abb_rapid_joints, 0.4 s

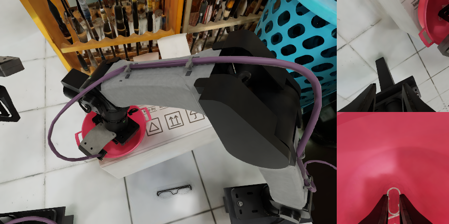R joints 59 130 95 -54 -8 -78, 202 72 17, -10 10 -99, 68 73 0, 11. L joints -1 83 71 -84 14 23, 215 267 174, -11 -23 -97, -38 -89 26, 27. Camera 25 -19 539, 42 -10 -90, -11 -99 6
T_ROB_R: MoveAbsJ [59.1,129.8,95.3,-53.7,-8.1,-78.0], vmax, fine, tool0;
T_ROB_R: g_MoveTo 10.7;
T_ROB_L: MoveAbsJ [-0.9,83.3,71.0,-83.9,13.6,22.8], vmax, fine, tool0;
T_ROB_L: g_MoveTo 27.1;

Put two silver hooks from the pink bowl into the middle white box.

T_ROB_R: MoveAbsJ [59.0,128.4,97.5,-57.0,-8.0,-75.8], vmax, fine, tool0;
T_ROB_R: g_MoveTo 6.5;
T_ROB_L: g_MoveTo 28.1;
